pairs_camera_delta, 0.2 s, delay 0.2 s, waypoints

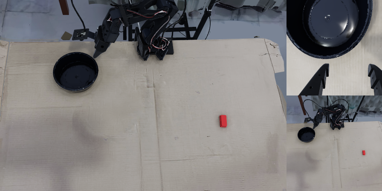R -148 -138 821, -47 51 72, 2 -81 59, 35. Camera 792, 8 -42 -91

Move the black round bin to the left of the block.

position x=-21 y=-15 z=+11 rotation rx=-0.7 ry=+2.6 rz=+5.5 grip=-1
